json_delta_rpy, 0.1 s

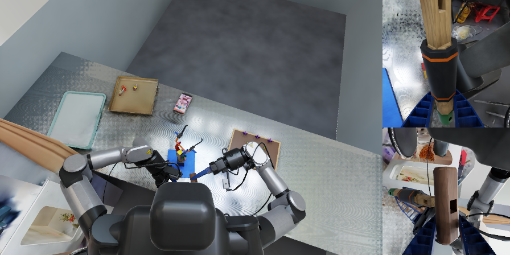R 236 -63 240, -42 89 -17, -18 10 98, 29. L 211 30 115, -49 -49 -72, -86 40 31, 24. Camera 30 -36 1193, 43 -1 -90, 1 -100 2

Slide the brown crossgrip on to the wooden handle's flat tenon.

{"right": {"position": {"x": 0.5, "y": -1.1, "z": 0.3}, "grip": 0.00}, "left": {"grip": 0.00}}
